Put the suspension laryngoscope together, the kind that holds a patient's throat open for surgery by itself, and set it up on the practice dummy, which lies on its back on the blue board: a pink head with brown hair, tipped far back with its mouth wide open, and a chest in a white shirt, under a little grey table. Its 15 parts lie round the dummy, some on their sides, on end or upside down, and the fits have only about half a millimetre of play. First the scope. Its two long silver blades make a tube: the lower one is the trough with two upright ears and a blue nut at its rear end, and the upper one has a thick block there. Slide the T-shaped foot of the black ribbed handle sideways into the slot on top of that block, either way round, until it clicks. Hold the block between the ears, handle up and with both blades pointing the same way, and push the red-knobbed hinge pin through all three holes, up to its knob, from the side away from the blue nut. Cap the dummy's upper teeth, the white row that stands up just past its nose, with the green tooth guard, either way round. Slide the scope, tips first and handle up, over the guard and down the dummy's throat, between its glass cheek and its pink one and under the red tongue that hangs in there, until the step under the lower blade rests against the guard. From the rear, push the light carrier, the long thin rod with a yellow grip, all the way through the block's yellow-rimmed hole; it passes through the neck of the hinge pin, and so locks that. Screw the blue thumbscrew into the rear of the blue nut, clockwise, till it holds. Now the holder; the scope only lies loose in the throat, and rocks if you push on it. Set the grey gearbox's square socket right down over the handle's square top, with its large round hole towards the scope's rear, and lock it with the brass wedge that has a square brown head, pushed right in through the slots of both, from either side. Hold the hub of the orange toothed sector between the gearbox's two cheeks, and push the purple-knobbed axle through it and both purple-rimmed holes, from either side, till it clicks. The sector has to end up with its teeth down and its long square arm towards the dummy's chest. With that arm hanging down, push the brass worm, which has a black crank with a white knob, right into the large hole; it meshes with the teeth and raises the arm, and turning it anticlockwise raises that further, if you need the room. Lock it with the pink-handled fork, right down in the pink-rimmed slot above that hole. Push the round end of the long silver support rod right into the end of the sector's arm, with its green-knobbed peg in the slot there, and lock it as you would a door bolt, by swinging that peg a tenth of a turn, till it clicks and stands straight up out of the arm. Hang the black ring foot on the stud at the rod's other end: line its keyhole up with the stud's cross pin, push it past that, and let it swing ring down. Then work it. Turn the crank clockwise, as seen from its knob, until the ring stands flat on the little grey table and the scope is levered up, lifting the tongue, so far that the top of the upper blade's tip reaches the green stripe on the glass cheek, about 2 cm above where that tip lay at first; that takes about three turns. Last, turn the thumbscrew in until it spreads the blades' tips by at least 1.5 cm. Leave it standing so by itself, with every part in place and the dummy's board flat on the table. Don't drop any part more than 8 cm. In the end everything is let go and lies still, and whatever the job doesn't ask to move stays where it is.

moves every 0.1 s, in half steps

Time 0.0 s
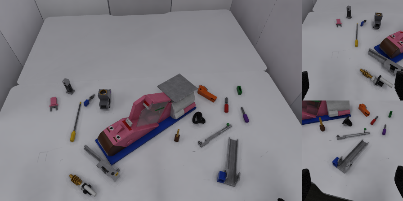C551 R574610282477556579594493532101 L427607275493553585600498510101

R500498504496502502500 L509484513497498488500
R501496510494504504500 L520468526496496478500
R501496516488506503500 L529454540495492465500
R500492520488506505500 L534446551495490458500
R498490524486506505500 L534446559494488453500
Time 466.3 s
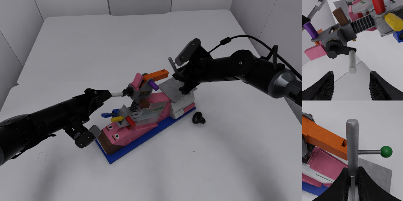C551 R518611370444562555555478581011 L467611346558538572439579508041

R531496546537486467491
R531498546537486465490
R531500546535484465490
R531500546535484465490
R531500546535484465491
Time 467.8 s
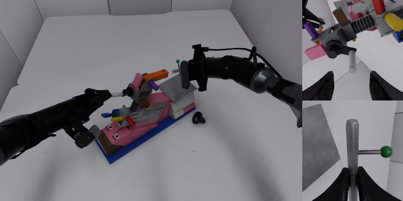C551 R529622388463562569482422561011 L467611346558538572439579508041

R490484501510498495490
R486484497508500499490
R486484497508500499490
R488484495506500498490
R488484493506500498490
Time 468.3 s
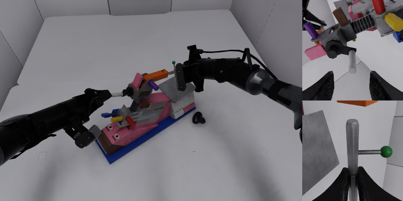C551 R525622387464562570479422559011 L467611346558538572439579508041

R494484496506502500490
R498482500506502500490
R502482502506502502490
R504480502506502502490
R504480502506502502490
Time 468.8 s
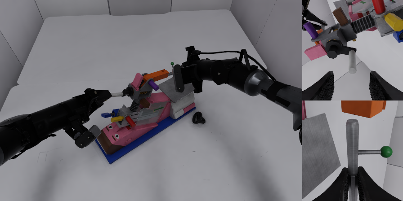C551 R524622386464562570479422559011 L467611346558538572439579508041

R504480504506502502490
R504484504506502502490
R502490502
R502496500
hold
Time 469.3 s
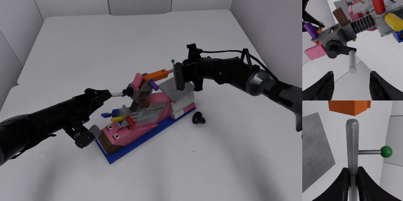C551 R525619387464560572480420557011 L467611346558538572439579508041

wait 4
L502502504
L505504508
L505504508
L507504511
L511504513
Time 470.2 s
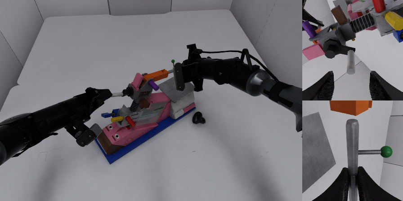C551 R525620387464560572480420557011 L467612347558537572440579508041

L509504511
L507506511
L507508511500500500500
L507506511
L509506511
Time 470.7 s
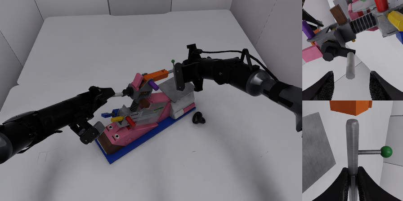C551 R525620387464560572480420557011 L469613350559537572440580508041

L511504511
L509504509
L509506511
L509508511
L507506509
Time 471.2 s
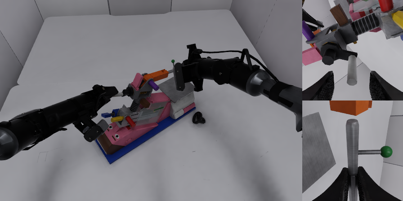C551 R525620387464560572480420557011 L471614352559536572441580509041

L507506511
L509506513
L507506511
L504504504
L502504502
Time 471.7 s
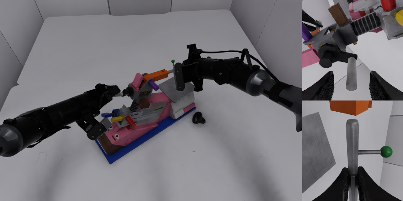C551 R525620387464560572480420557011 L472615353559537572441580508041

hold
hold
hold
L502500500500500502460
L500500500500500502460
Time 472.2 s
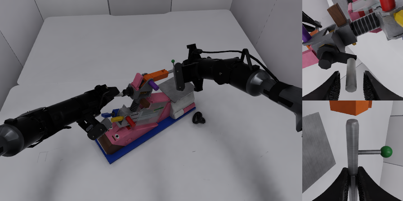C551 R525620387464560572480420557011 L472615353559537572440580508019

L500500500500500500474
L500500500500500500490
L500500500500500500490
L500500498500500500490
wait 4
R496498496
R492496493
R490496493
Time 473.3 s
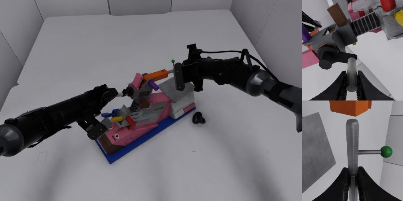C551 R525619386464560572480420557011 L472615353559537572440579508010

R492498495
R494500496
R496500498
R496500498
hold
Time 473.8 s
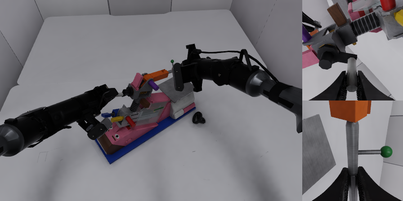C551 R524619386464560572480420557011 L472615353559537572440579508010

hold
hold
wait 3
R496498496
R490496493502500500490
R492496493
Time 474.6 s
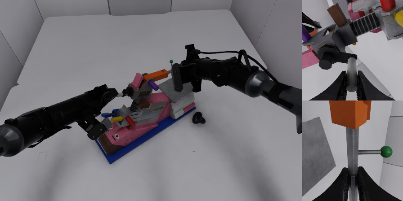C551 R523619385464560572480420556011 L472615353559537572440579508010

R496498498
hold
hold
hold
R496498498
R490498493
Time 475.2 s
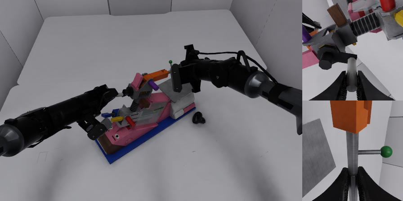C551 R522619385464559572480420556011 L472615353559537572440579508010

R488498493
R487496491
R487496491
R489496491
R489498491
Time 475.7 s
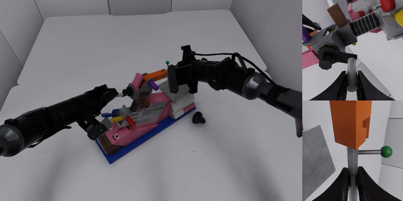C551 R520618383464559572480419556011 L472615353559537572440579508010

R487498489
R489498489
R489498489
R489498489
R491500491
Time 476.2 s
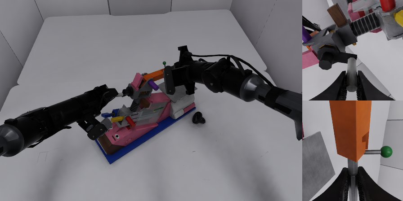C551 R517617381464558573480419555011 L472615353559537572440579508010

R489500489
R485500487
R483500485
R479500482
R475498480
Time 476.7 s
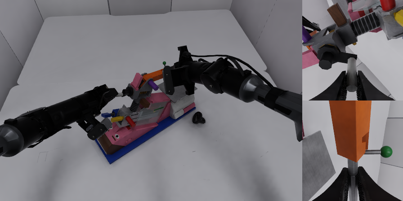C551 R517617381466559574481419556011 L472615353559537572440579508010

R471498480
R473498482
R485500489
R494500494
R498502496
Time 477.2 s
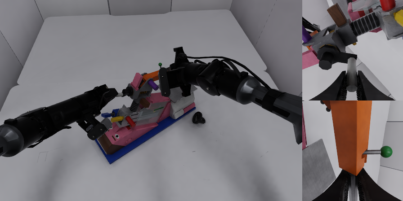C551 R514616379464558573480419555011 L472615353559537572440579508010

R498502496
R498502496
R498502496
hold
hold
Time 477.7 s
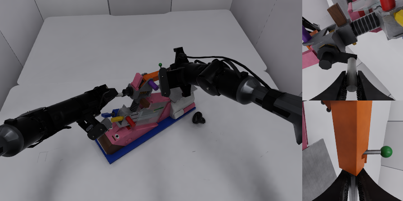C551 R514616379465559573480419556011 L472615353559537572440579508010

hold
hold
R498498500505494508507
R498496502511490515500
R498494504515490515500
R498494504515494515500
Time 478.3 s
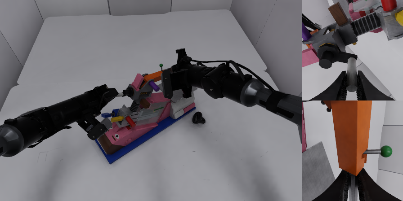C551 R514617378459554573483416552011 L472615353559537572440580509010

R498494504511498511500
R498494504510500507500
R498494502508500507500
R498494502508500505500
R498494502508500505500
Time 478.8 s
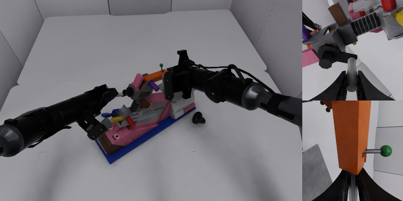C551 R514616379456549575486414549011 L472615353559537572440580508010

R498496502506500504500
R500494502512502507500
R500494502515504509500
R500494502525508516500
R500494502530508522500
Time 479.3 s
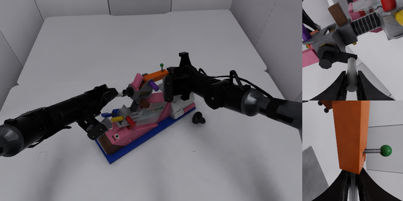C551 R514616379455538581493409540011 L472615353559537572440580508010

R500494500534510527500
R500494502536508527500
R498494502536508529500
R498496502536508529500
R500496500536508529500
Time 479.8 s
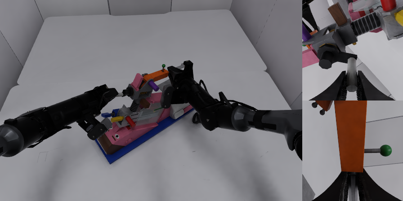C551 R514615379456509589512402515011 L472615353559537572440580508010

R500498500536510529500
R500500500524506522500
R500500500513502513500
R500500500504500506500
hold
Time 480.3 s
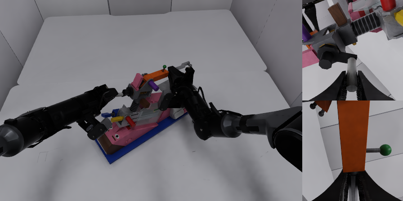C551 R514614379459493591522402502011 L472615353559537572440580508010

hold
hold
R500500500502500502514
R500500500502500502514
R502502502500500500508
R504508504
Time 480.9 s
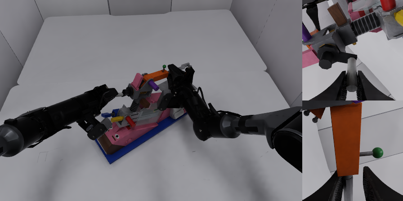C551 R513613379459491591524403501024 L472615353559537572440579508010

R504508504
R504506504
R504506504
R504506502
R502504502
R500504502
hold
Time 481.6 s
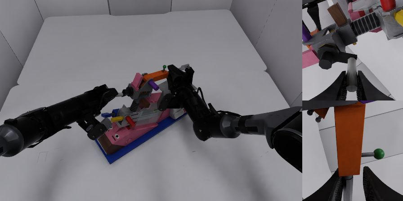C551 R513614379459492591523403502024 L472615353559537572440579508010

hold
hold
hold
R505506482
R511512463
R515522441498492496500
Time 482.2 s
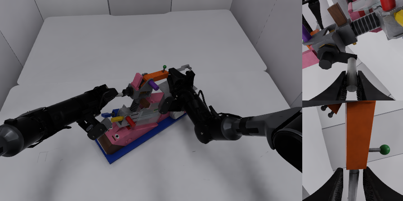C551 R515617376458494591521402503024 L472615353559537572440579508010

R512520427499484492500
R497520440497474486500
R487520459494468479500
R486524473492468475511
R490534477488468469511
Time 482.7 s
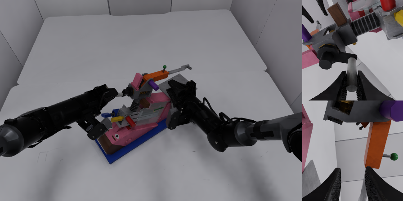C551 R513622367442504581506401510031 L472615353559537572440579508010

R496544476489470467506
R504548474489472465500
R514546475489474463500
R520546475489476461500
R530548476489480459500
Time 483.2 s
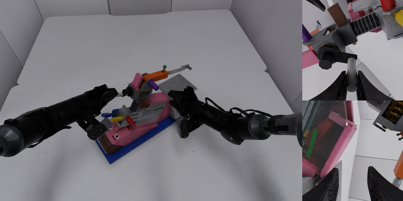C551 R515632363431527567477404516034 L472615353559537572440579508010

R538548479491482459500
R548546482493484457500
R556544482493486457500
R563542485495488458500
R569540485497490456500
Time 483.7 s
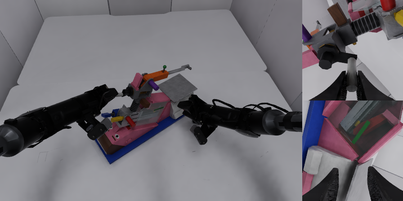C551 R526642359436551558447416515034 L472615353559537572440579508010

R577538488497492456500
R581538490497494456500
R557526492498498470500
R555522494500498472500
R552518496500500474500
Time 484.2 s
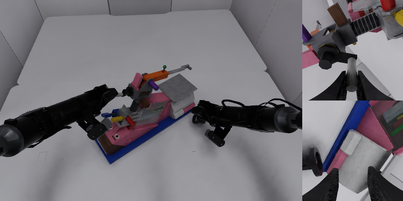C551 R539648359448565555427433511034 L472615353559537572440579508010

R555518494500500474500
R542516495500500480500
R528518500499500486500
R520520504499502490500
R515520507499502490500
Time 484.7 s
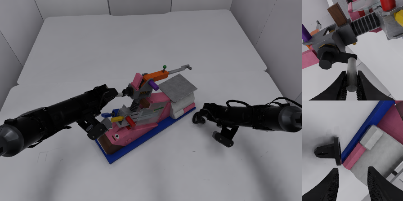C551 R546651359456571555419442510034 L472615353559537572440579508010

R513522509499502490500
R511520509499502492500
R511518509500500494500
R509518509500500494500
R509518509500502494500
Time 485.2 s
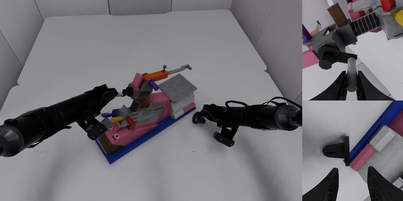C551 R548654361459573555416446509034 L472615353559537572440579508010

R508512507
R506508502
R504504500
R502504500
R502504500
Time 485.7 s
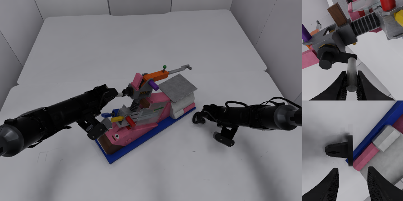C551 R548655361460573555415448508034 L472615353559537572440579508010

R502504500
R502504500
hold
hold
hold
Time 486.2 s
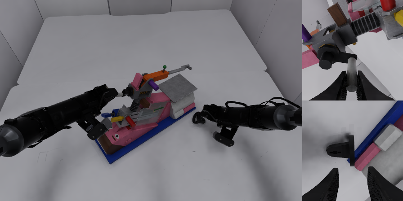C551 R549655362461573555415447510034 L472615353559537572440579508010

R493512510
R491520517
R488524523
R489516515
R489512511
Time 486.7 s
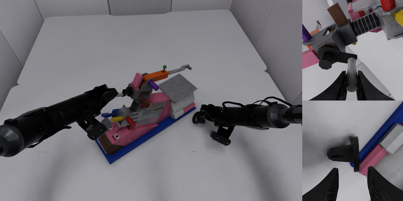C551 R548660365462574555416448511034 L472615353559537572440579508010

R489510511
R487510511
R487510511
R487510509
R487510511
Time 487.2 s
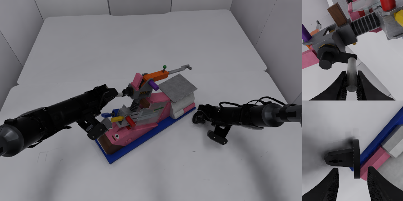C551 R546662367462574555416448511034 L472615353559537572440579508010

R489506509
R492502505
R494500502
R496500500500498500466
R496498500500498500466
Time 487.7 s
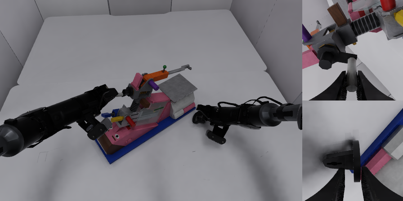C551 R546663368462574555415448511013 L472615353559537572440579508010

R496498500500498500481
R496500498500498500494
R498500500500498500494
R498500500500498500494
hold
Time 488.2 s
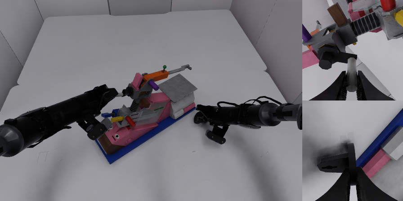C551 R545663368461574555415448510007 L472615353559537572440579508010

hold
hold
hold
R500478500
R500456500
R509438511504510502494
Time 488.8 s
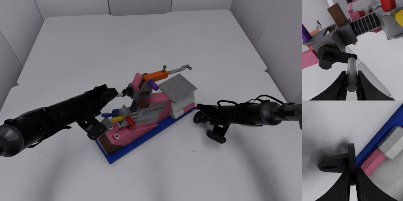C551 R545660367460574554416447510007 L472615353559537572440579508010

R520428524506522504494
R532438533505534508494
R535448537503542514494
R539460535501544516494
R544466533500548520494
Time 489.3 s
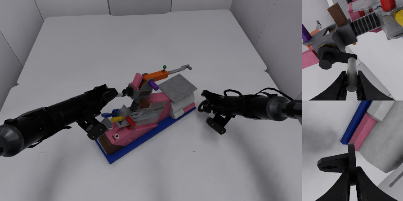C551 R549652373468571562422443525007 L472615353559537572440579508010

R544470529498548520494
R548474528498546520494
R548478522496546520494
R549480518496546522494
R545484514494546522494
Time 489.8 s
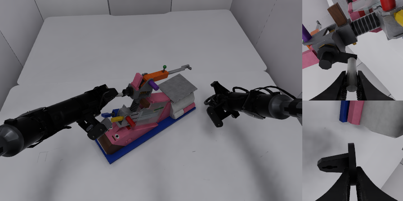C551 R557649377480570568445434551007 L472615353559537572440579508010

R543486511492544521494
R542488505492544521494
R540490503490542523494
R536492499490542525494
R532494496488542527494
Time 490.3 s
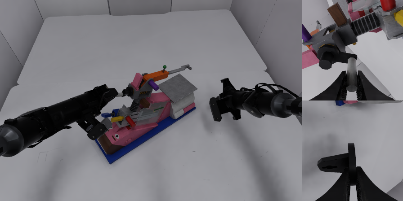C551 R564650378489573567471433568007 L472615353559537572440579508010

R529496492488542527494
R525496490486540529494
R519496489486538531494
R515494487486536531494
R509494487485532533495
